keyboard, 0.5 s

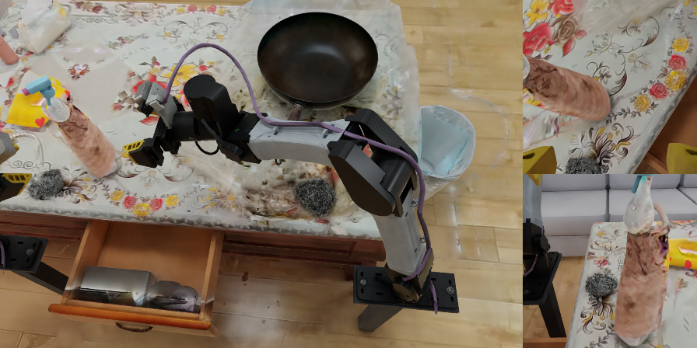R -275 614 465, -98 16 11, 12 2 99, 94. L -467 584 371, 50 68 54, 49 30 -82, 56. Camera 1309, -4 87 50, 100 5 0

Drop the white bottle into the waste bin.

L> a27 r40 w40 k6 q2 l5
